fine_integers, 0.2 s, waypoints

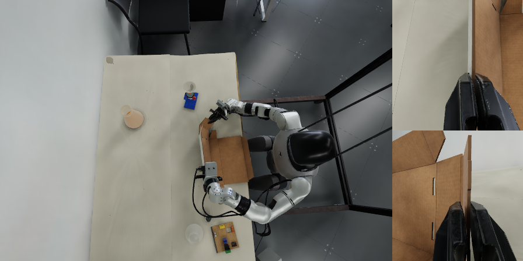R 318 -227 80, 81 55 21, 59 -77 -24, 6. L 371 14 155, 13 -67 -73, -99 -2 -16, 2. Camera 417 89 1143, -2 -25 -97, -100 10 0
31836,-22743,8026,-16279,-2908,-18589,594,37066,1351,15528,18023,-18807,8556,225

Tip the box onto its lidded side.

30761,-23328,8254,-16292,-2847,-18573,2004,36432,1200,14883,17650,-19946,10317,0
